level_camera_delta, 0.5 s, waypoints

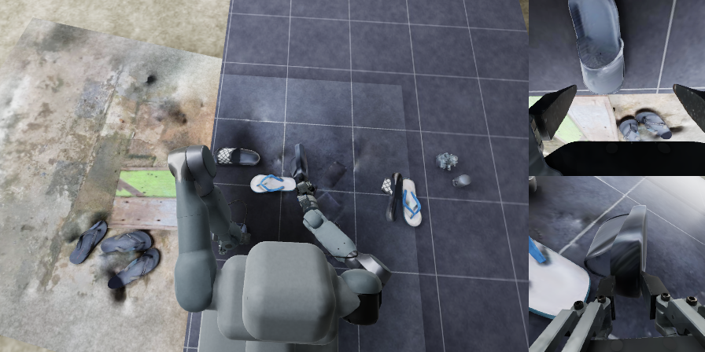R 219 1465 447, -7 52 85, 85 -41 32, 25. L -179 1361 118, -20 98 5, -11 3 -99, 101. Camera 1541, 1 95 30, 100 -1 0

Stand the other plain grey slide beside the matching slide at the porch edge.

R489438424493507546475 L600473573515552471500
